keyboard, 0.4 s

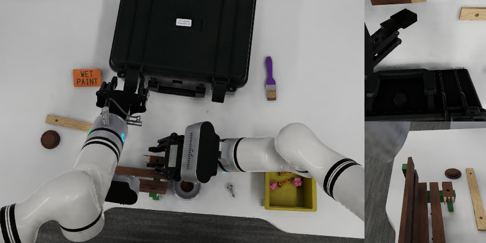R -52 910 144, -73 67 9, 10 -1 99, 27. L -103 828 266, 10 67 73, -99 0 13, 47. Camera 975, 0 97 23, 100 0 0

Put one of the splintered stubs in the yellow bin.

R> f4 x1
